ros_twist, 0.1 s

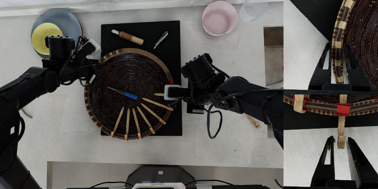R 321 -115 58, 4 26 -96, 99 -12 0, 19. L 455 185 47, 31 -35 -88, -74 -67 0, 14. Camera 297 -26 706, 6 9 -99, -6 -99 -10

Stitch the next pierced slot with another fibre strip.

right_twist: {linear: {x: 0.011, y: 0.009, z: 0.002}, angular: {x: 0.00, y: 0.00, z: 0.00}}
right_gripper: {position: 0.022}
left_twist: {linear: {x: 0.000, y: 0.000, z: 0.000}, angular: {x: 0.00, y: 0.00, z: 0.00}}
left_gripper: {position: 0.000}
